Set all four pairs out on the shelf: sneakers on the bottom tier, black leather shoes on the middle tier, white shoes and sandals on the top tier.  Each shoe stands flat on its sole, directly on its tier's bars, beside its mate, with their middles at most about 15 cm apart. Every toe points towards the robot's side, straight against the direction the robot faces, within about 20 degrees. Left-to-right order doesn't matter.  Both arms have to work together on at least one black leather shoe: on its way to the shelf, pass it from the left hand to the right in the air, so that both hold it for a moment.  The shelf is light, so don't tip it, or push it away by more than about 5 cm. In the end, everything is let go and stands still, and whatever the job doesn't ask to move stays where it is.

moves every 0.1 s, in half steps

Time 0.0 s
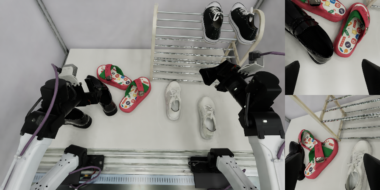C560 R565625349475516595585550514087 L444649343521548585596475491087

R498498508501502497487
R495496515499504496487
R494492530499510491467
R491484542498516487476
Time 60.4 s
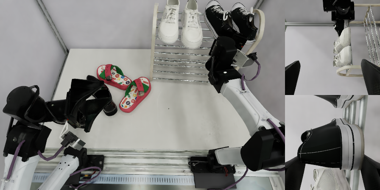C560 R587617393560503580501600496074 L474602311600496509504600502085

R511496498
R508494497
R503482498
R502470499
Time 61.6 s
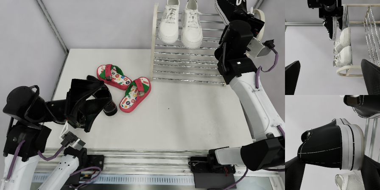C560 R591596389564499577503600499074 L474602311600496509504600502085

R465366458522482505490
R445400452514466503490
R424402442511452502490
R408410433514438503490
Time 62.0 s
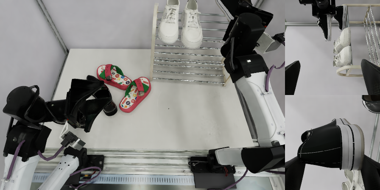C560 R588590385558501582504600496074 L474602311600496509504600501085

R399420430515430505490
R396432432516428506490
R394444438513426506490
R396460444511426505490
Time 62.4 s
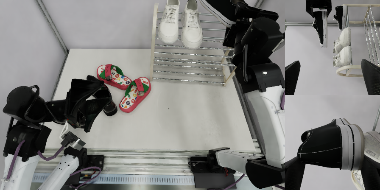C560 R578585376533500594505600498074 L474602311600496509504600501085

R395476449508426504490
R399484449506426506490
R403482447506426506490
R402476442507426507490
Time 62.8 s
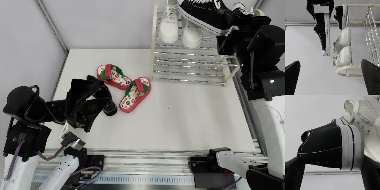C560 R568589371506506600506600493074 L474602311600496509504600501085

R402470435510426508490
R400470432512426507490
R401472429511424505490
R405474428511424505490
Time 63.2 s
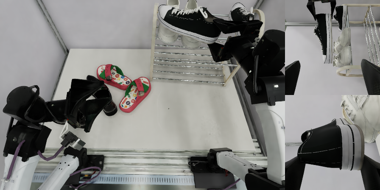C560 R558592365478509597506600492074 L474602311600496509504600501085

R408478429509424503490
R411482427508426504490
R413484426508426504490
R417488425508424504490
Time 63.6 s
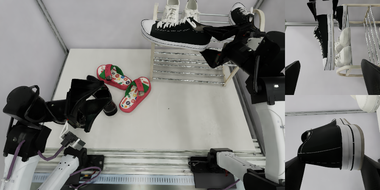C560 R550595358452511587507599492074 L474602311600496509504600501085

R423494426507424503490
R427496429507424503490
R433500434507426503490
R445496450505440504490
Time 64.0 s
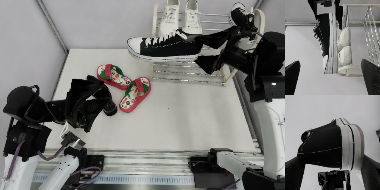C560 R542597351429511570509599493074 L474602311600496509504600501085

R455500453505446504490
R460498457505450504490
R464500456505452504490
R470496465503460505490
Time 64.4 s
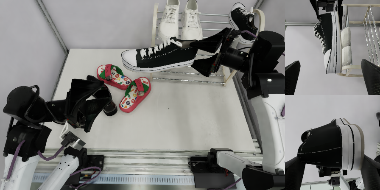C560 R539599348419511557510599495074 L474602311600496509504600501085

R474498467502462506490
R475498469502464506490
R475500469501462504490
R477498469499466506490
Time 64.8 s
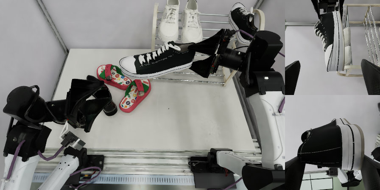C560 R537601346414510549510599497074 L474602311600496509504600501085

R477500469499466506490
R478500467499466506490
R479498468499468506490
R480498473496472505490
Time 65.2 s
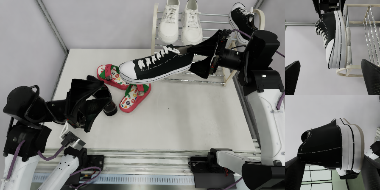C560 R536601345410509543510600499074 L474602311600496509504600501085

R483496478496478505490
R486496478495480503490
R486494478495482503490
R486496478493482504490
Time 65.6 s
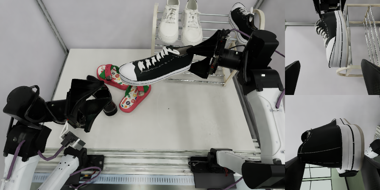C560 R536602344409509541510600500074 L474602311600496509504600501085

R487494480493484504490
R491492482495488503490
R493492486497492502490
R496492491
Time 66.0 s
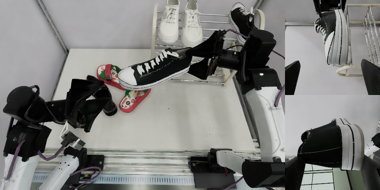C560 R534602342407508535508600499074 L474602311600496509504600501085

R498492497
R499492498
R500494500
hold
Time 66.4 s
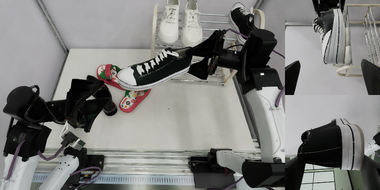C560 R534601342407508535508600498074 L474602311600496509504600501085

hold
hold
hold
hold
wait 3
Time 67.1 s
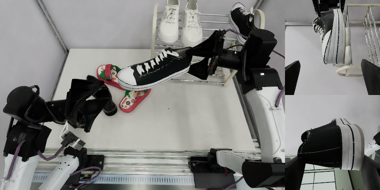C560 R534601342407508535508600498074 L474602311600496509504600501085

hold
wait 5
L503500512
L509498525497502499500
L519498550496504501500
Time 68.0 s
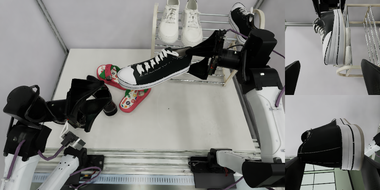C560 R534601342407508535508600498074 L475602312600496509504600501085

L528498572494504499500
L536500584494504499500
L541494576498504497500
L547488560
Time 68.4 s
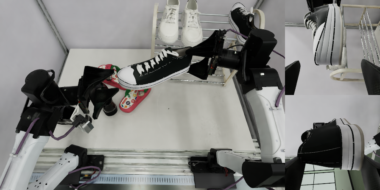C560 R534601342407508535508600498074 L481605323600498505503600495085

L552482547504498495500
L556480535504496495500
L556476530507494496500
L546472527508492495500
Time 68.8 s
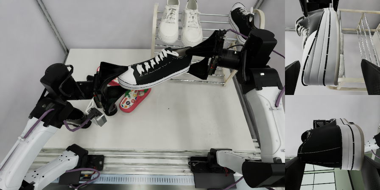C560 R534601342407508536508600498074 L490607327600499502501600493085

L540466524508490495500
L522464519510490493460
L509468513508492495460
L501476509504494495460
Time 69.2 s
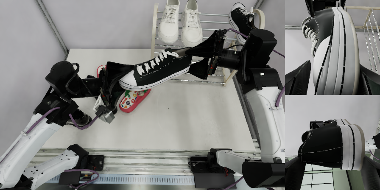C560 R534601342407508536509600499073 L494604329600496505504600497054

L501492509499498498460
L503492508499498498460
L503492508499498498460
L502492506
L502492506
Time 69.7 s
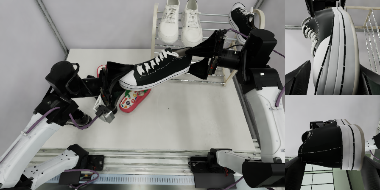C560 R534601342407509536509600499073 L494604329600496505504600497054

R499498498497498502514 L502494506
R499498498498498501514 L501494504
R498498497498498501514 L501494504
L497490499
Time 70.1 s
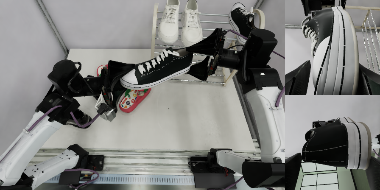C560 R534601342407508536507600495087 L495604330600497505503600495055

R499502498506498498500 L495490496
R499502498506498498500 L495490496
R499502498506498498500 L496490498
R510504493 L497492499
R521504491 L497494499
R537502490503506498500 L486492497
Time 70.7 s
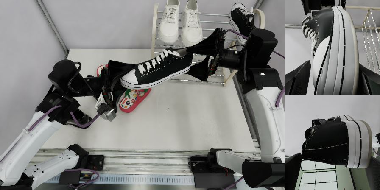C560 R534600342406508535507600497087 L495604330600497505503600495055

R550498489502514499500 L474490498
R561496491497528499500 L457494492
R564492489496536498500 L441496484502500499490
R566498488492544498500 L469514482503496498490
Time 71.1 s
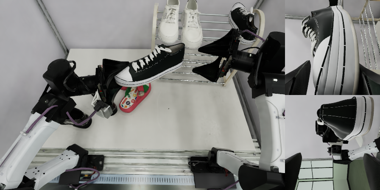C560 R543597339411506545507600500087 L489605334599498513503600492055

R570506494484550501500 L507534481506496498490
R568514505481554500500 L544558488503494501490
R566522514478554503500 L560564504504486502490
R556528520476546504500 L547542513509480499490
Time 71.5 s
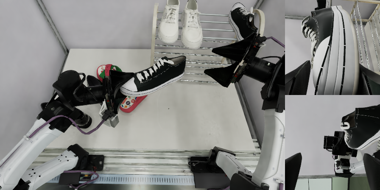C560 R551594336421506561508600501087 L493615330599502514499599487055

R559530528474546508500 L543532522513474498490
R562532533474548508500 L544526526517472496490
R562532533476548506500 L542516520518474495490
R565532534476548506500 L547512517519474492490
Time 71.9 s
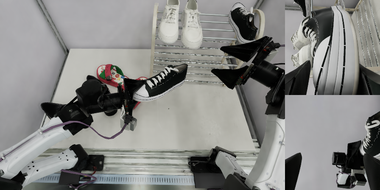C560 R558595337433508573507600495087 L502629332596512524492598482055

R567534537476548506500 L549510520519472492490
R569534539477548508500 L548504519519472490490
R571532539477548508500 L550504518519470490490
R575530537478550507500 L549502516518468488490
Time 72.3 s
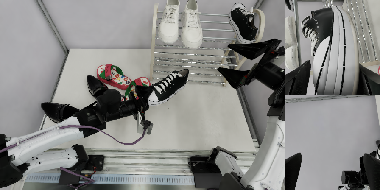C560 R566596340448512585503599489087 L512642334590521537485597481055

R575532537478548507500 L550496515519468485490
R577530538477548505500 L552498514516466485490
R579530537477548505500 L552500514515464483490
R581530535477550505500 L550500515514462481490
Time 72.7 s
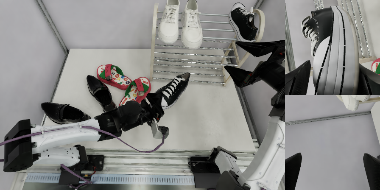C560 R572597343461515591501599485087 L520652333584526548480596482055

R582532534478550507500 L551498516513462480490
R585538538477550508500 L553490518513460477490
R587538538478552507500 L558480519512458475490
R588536540477552505500 L561474520515458471490
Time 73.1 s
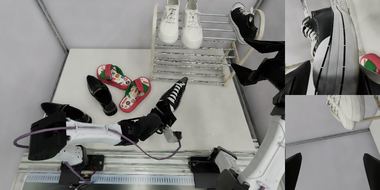C560 R581598347480519596496598480087 L529667334570532564474595482055

R589536537479552504500 L560476518514458470490
R588534536479552504500 L555486519512458471490
R585538535477552505500 L553498518511458473490
R581538535477552505500 L551506516512458475490
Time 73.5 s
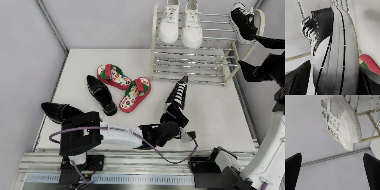C560 R589599351495523597492597476087 L538673336559528575477596482055

R575538534477550505500 L548508514513458477490
R575542537477554505500 L543514515513458480490
R577546540476558504500 L541518516513456480490
R568544534478554503500 L529506515511464481490
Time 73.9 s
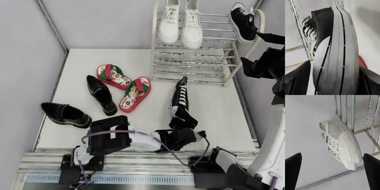C560 R595602357511530595486595471087 L546683337545524586481597483055

R568544534478558500500 L525508520511466481490
R567540533480562499500 L519510521512468482490
R560536525482554498500 L515498519511472483490
R558538526483556497500 L512490526510480482490
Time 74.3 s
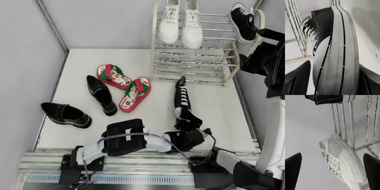C560 R598605364528536589480593468087 L552691340533518593486598486055

R559538524484560494500 L504478531507484481490
R551532516486552493500 L504466531507488481490
R549530516487548492500 L504464524505490482490
R554528510489546490500 L496468519504492488490
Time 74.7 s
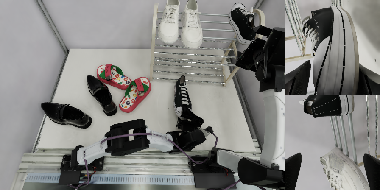C560 R600607369542538582476592469087 L553690341531516594490599487055

R552526509491542489500 L495472515503492491490
R539524505492534491500 L497474514503494491490
R541522504492528491500 L497474514503494491490
R542518506493526493500 L498478511503496491490
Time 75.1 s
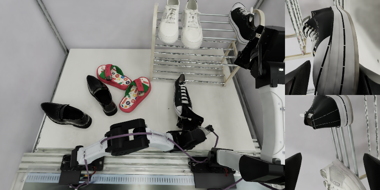C560 R602609371550539577475592470087 L553689342529514595493599487055

R542518509493522493500 L497482509503496493490
R539518512496522493500 L498488504
R536518507496520493500 L502492499
R533514502496518493500 L503494498
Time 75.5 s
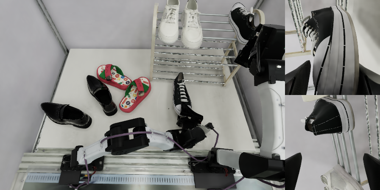C560 R603609372553538576475592470087 L552688343527513595496599488055

R529516500494516494500 L503494498
R528518499494514494500 L503496498
R528520499492514496500 L503496498
R527518497494514494500 L503496498
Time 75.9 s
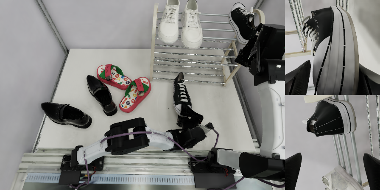C560 R604609373555538575476593471087 L552688343527512595495599488055

R525520498492514496500 L503498498
R518518498493510497500 L503498498
R512516497494506499500
R506512498
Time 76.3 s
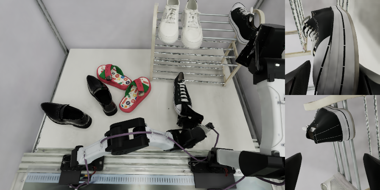C560 R606610373558538572476593471087 L552687343528512595495599488055

R501510497
R501510497
R499510498
R499508498
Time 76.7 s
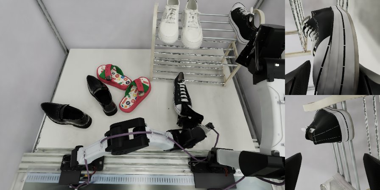C560 R607610373559538571476593471087 L552687344528512595496599488055

R499506498
R499506498
R499504498
hold
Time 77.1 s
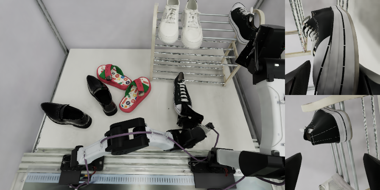C560 R607611373559539571476592470087 L552687344528512595496599488055

hold
hold
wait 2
R502498513 L503492508499500498490
R503500527500496500500 L504484514499500496490
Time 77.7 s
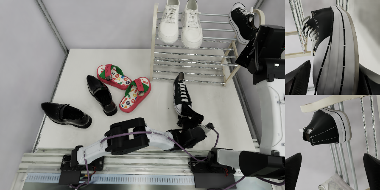C560 R607612373559539571475592469087 L553687343528513595495599488055

R509504549500492500500 L508482531500500493490
R512502569502490499500 L508482545500500493490
R511494572505488497500 L508488567
R508484567509488496500 L508496581
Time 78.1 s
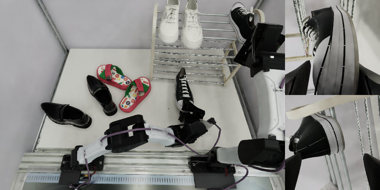C560 R610618381557544569474590464087 L554683350528512595500599488055

R506480549514490493500 L510506592
R503492541513490491500 L514520594
R500496533513492491500 L513536575498502508490
R499498527514492488500 L515544574498504511490
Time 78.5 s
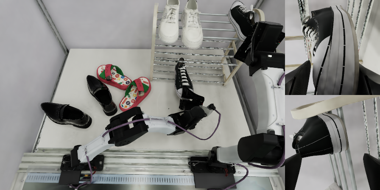C560 R611617385556539573476592469087 L555680364526510596503599489055

R499498520513494487500 L516542576498504511490
R498498516515494486500 L519536581498506508490
R500494514515494483500 L516534590499504506490
R501494516518496481500 L512534595499504506490
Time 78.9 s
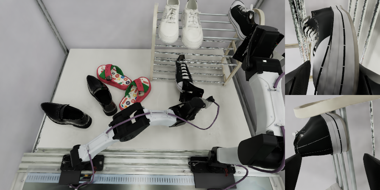C560 R611618387557532576480595476087 L557681376527511596502599489055

R502490513517496479500 L512536583497504507490
R503488515521498477500 L513540575497504507490
R505482516525498476500 L516544571497506507490
R507480514528500474500 L516556557499506506490
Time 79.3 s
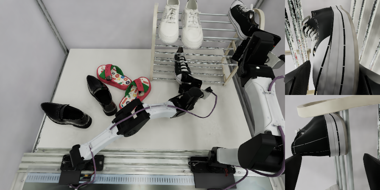C560 R612620389558521579487598484087 L558683389526511596502599488055

R508478512528500474500 L514568546499506506490
R508476509525500476500 L507576529497504507490
R508474504522500479500 L505574516499504506490
R506474501515500483460 L506558506496504505528
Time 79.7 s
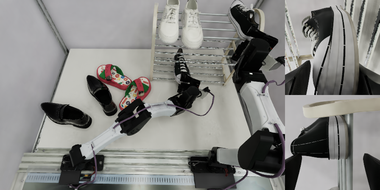C560 R613620390559508581494600494082 L559691393526513595498599487055

R503474501511500488460 L507542503495504503528
R502476499508500490460 L506534506492504503526
R500488500503500493460 L505544504487504506500
R500488500503500493460 L502562503482504512500
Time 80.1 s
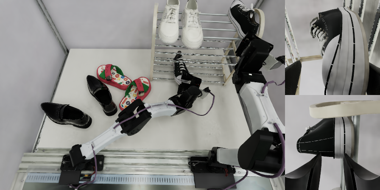C560 R613618390559505581497600496029 L560691393527514595497599486082

R500488500503500493472 L498576501478504514500
R500474500504500495495 L496578501478502514500
R499466498 L493582500478502514500
R498450497 L492576488483500511500
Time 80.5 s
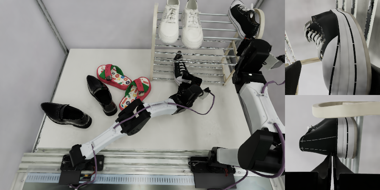C560 R613617390559503581500600497000 L560692393528521594493598480082

R498430497506500501500 L492572477487500509500
R497410492508500502500 L489568457488500508500
R495410489508500502500 L483564442490500507500
R495412484507500503500 L485540426492500505500
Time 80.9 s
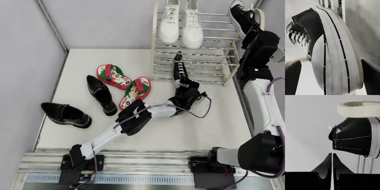C560 R613606390559498581501600502000 L558701391526527593487596475082

R494410480 L494492418
R496418479504500502500 L499470426499500491500
R486404468503496505500 L490452434499498491500
R476398460502490503500 L483444442497498492500
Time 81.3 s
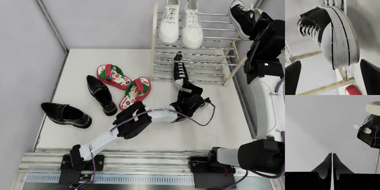C560 R612590386559493581502600507000 L559694379528527592488596476082

R458410458498478504500 L468438452495504496500
R441432462495468503500 L465432458492510498500
R435470471491462504500 L465442465491514501500
R430490474488460503500 L465450468489522502500
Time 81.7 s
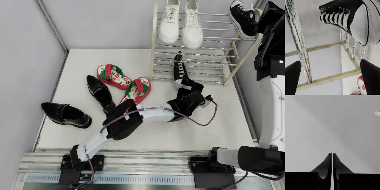C560 R606579382550493587502600507000 L555678374532525591492597477082

R429490472491458504500 L461466466487528506500
R426484467492458503500 L455476465488532510500
R440478470497466502500 L472492473489526509500
R440476467499466503500 L467488476490526507500
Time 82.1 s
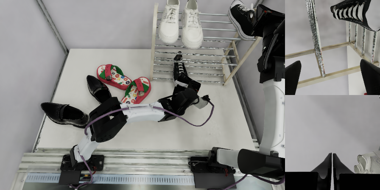C560 R598580380535497594501600502000 L550666369543526586491597476082

R440480463499466503500 L459492477490528507500
R435482459497462502500 L443496471488532510500
R445480464499468503500 L457498478491526508500
R444484462499466503500 L460486476492526503500
